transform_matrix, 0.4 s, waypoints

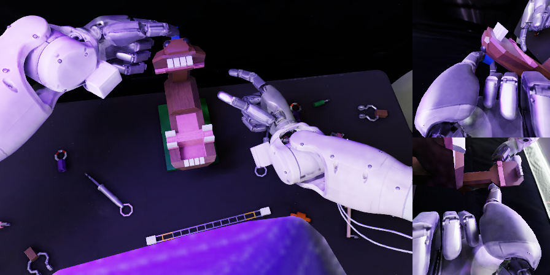R 566 -84 177, 42 91 5, -79 34 52, 94, tips -61 -40 194, -64 -156 199, -27 -77 97, -7 -80 92, 12 -87 82. L 595 12 336, -8 -99 -8, 58 2 -82, 20, tips -46 77 188, -44 112 194, -27 81 96, -7 82 90, 12 88 79. Camera 173 13 798, 42 -6 -91, -13 -99 0
right matrix: -0.457 -0.785 0.418 0.566 0.254 0.335 0.907 -0.084 -0.853 0.521 0.046 0.177; gripper: 0.094; thumb: -0.061 -0.040 0.194; index: -0.064 -0.156 0.199; middle: -0.027 -0.077 0.097; ring: -0.007 -0.080 0.092; little: 0.012 -0.087 0.082
left matrix: -0.813 0.576 -0.082 0.595 0.113 0.019 -0.993 0.012 -0.571 -0.817 -0.081 0.336; gripper: 0.020; thumb: -0.046 0.077 0.188; index: -0.044 0.112 0.194; middle: -0.027 0.081 0.096; ring: -0.007 0.082 0.090; little: 0.012 0.088 0.079

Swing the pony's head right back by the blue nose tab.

left matrix: -0.846 0.527 -0.079 0.613 0.104 0.019 -0.994 0.012 -0.523 -0.850 -0.071 0.336; gripper: 0.018
